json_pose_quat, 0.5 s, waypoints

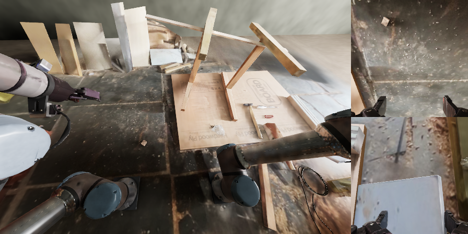R 140 -1047 139, -5 -21 -98, -100 -5 6, 88. L 372 365 435, 46 -1 -89, -1 100 -1, 88. Camera 71 16 771, 51 -5 -86, -5 -100 3
{"right": {"position": [0.140, -1.047, 0.139], "rotation": [0.095, 0.722, -0.683, 0.055], "gripper": 0.088}, "left": {"position": [0.372, 0.365, 0.435], "rotation": [0.236, -0.004, 0.972, -0.004], "gripper": 0.088}}

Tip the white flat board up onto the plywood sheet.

{"right": {"position": [0.160, -1.044, 0.155], "rotation": [0.111, 0.726, -0.677, 0.045]}}
